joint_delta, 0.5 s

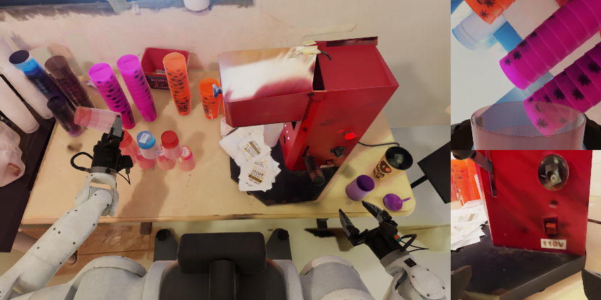R joints -135 -79 144 -111 28 5 64, 249 -398 155, 89 37 -27, 37 -93 -4, 80. L joints 112 -22 -84 -112 69 31 4, 496 355 272, 100 -2 7, 6 65 -76, 70. Camera 1 -8 1015, 47 1 -88, 0 -100 -1

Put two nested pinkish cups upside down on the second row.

L303479731399969341095489
